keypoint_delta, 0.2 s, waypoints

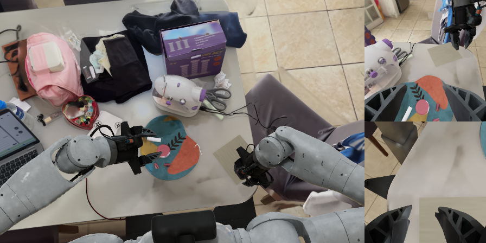R 184 1152 197, -30 93 -19, -55 0 84, 37. L -95 976 263, 69 66 28, 29 11 -95, 50. Camera 1214, -2 95 32, 100 2 0

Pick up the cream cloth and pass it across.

R496507493506501503507502493 L500497500504497495502495503
